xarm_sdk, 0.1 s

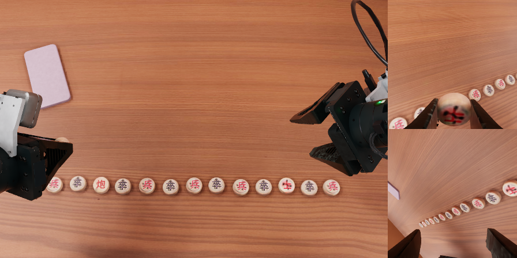R 263 -139 144, 25 55 -80, -62 -55 -57, 57. L 236 212 154, 59 -49 -65, -36 -87 33, 23. Camera -7 20 707, 44 1 -90, 1 -100 0
right.set_servo_cartesian([263.4, -139.1, 144.4, -144.6, 11.7, -40.2])
right.set_gripper_position(534)
left.set_servo_cartesian([235.7, 212.1, 154.4, 153.1, -43.4, -3.3])
left.set_gripper_position(212)

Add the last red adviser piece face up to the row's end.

right.set_servo_cartesian([299.0, -190.6, 100.1, -172.4, 0.8, -39.6])
right.set_gripper_position(545)
left.set_servo_cartesian([241.9, 299.8, 102.8, 172.8, -21.7, 1.2])
left.set_gripper_position(0)
